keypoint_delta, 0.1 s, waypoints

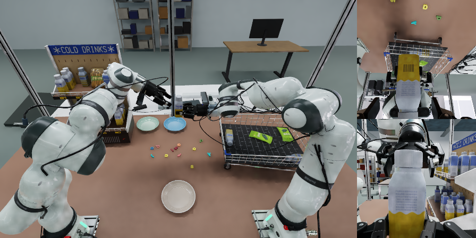R -9 584 837, -100 -1 -3, -3 1 100, 46. L -45 520 835, 82 58 2, -3 0 100, 80. Camera 996, 0 61 79, 100 0 0

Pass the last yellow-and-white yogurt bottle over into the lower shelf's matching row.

R501499499498501540500500460 L523514501500500497500501506
